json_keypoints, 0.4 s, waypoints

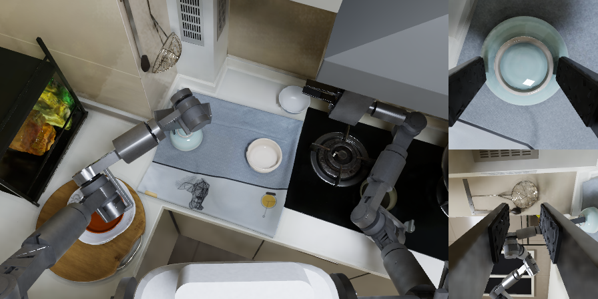R 624 -245 287, 35 94 4, -2 5 -100, 28. L 605 129 69, 20 5 -98, 17 -99 -2, 64. Camera 12 32 1244, 40 -3 -92, -2 -100 2
{"right": {"points": [582.3, -357.2, 282.6, 624.7, -246.1, 311.2, 623.6, -243.7, 263.3]}, "left": {"points": [580.8, 123.0, 186.1, 612.5, 87.8, 68.1, 598.0, 170.6, 69.4]}}

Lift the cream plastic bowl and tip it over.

{"right": {"points": [581.6, -353.4, 281.3, 623.1, -241.8, 309.4, 622.3, -239.8, 261.4]}, "left": {"points": [581.8, 125.6, 226.8, 613.3, 89.5, 109.1, 598.7, 172.1, 109.7]}}
